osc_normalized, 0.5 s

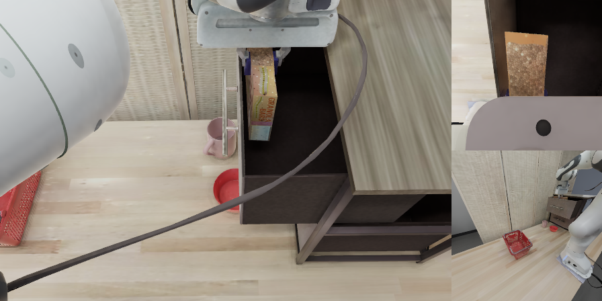R 417 -295 440, -2 2 -100, 2 -100 -2, 30. Camera 1 -250 868, 51 2 -86, 1 -100 -2

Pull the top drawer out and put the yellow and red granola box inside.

[-0.003, 0.294, -0.016, 0.011, 0.000, -0.008, 0.29]
